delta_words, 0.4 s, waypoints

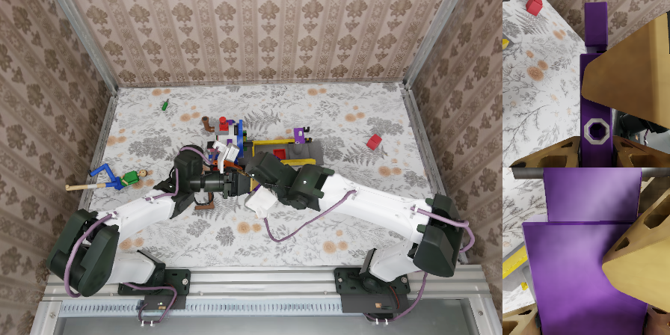R 20 750 406, -23 72 66, -80 -52 30, 52. L -18 765 386, 97 22 11, 24 -70 -67, 15. Camera 948, -3 87 49, 100 3 0

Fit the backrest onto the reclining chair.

R right 0 tipaway 0 open 11 L right 1 up 1 near 2 cw 1 close 15
